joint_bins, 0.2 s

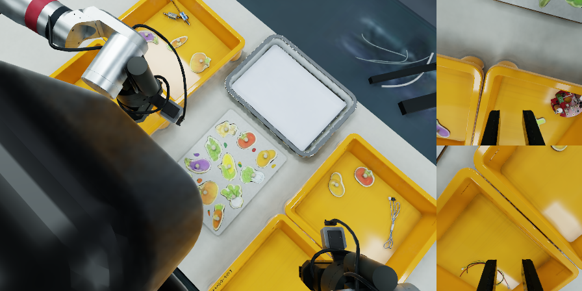R joints -42 -101 52 -126 -73 51 -83, 245 -346 151, 4 3 -100, 67 -75 1, 22. L joints -62 78 -65 -131 62 75 91, 239 222 131, 0 1 -100, -97 -26 0, 21. Camera 175 -91 855, 16 15 -98, 69 -72 0

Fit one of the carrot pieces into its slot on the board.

done
